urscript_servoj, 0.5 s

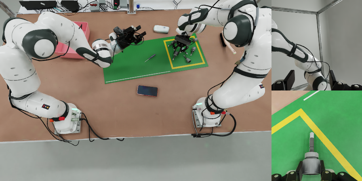R joints 13 29 -1 -117 22 125 -155, 475 -363 34, -38 23 -90, 49 87 1, 33. L joints -23 29 -19 -125 -140 84 78, 424 -46 365, 14 -83 54, -9 53 84, 64. Camera -174 26 1018, 31 -2 -95, -4 -100 1
servoj([0.2239, 0.5121, -0.0246, -2.0429, 0.3885, 2.1760, -2.7064]) # right
rq_move(160) # right
servoj([-0.4101, 0.5146, -0.3230, -2.1808, -2.4360, 1.4657, 1.3666]) # left
rq_move(70) # left

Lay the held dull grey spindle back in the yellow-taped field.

servoj([0.1794, 0.5294, 0.0263, -2.0395, 0.3345, 2.2080, -2.6742]) # right
rq_move(107) # right
rq_move(71) # left
